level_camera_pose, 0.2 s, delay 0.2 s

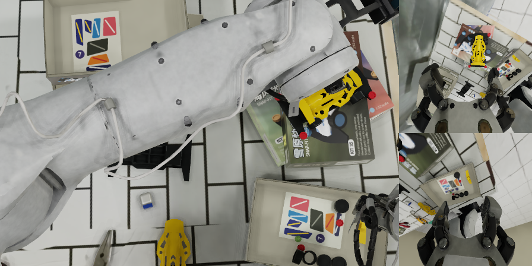R 262 776 49, 5 100 8, 90 0 -44, 77. L 164 703 276, 29 91 31, 51 13 -85, 105. Camera 940, 0 97 22, 100 0 0
R566694262505600508590500456077 L541676319529591531551513415105

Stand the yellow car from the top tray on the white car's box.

R566694262505600509590500456078 L540673319529591531551513415106
